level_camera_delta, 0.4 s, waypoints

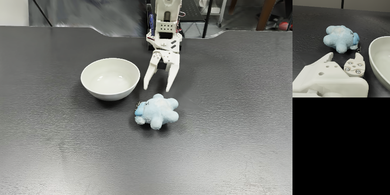R 36 382 445, -8 38 -92, -100 -8 5, 42. Camera 416, 1 68 73, 100 -2 0

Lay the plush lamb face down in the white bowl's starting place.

R503506493497502492501
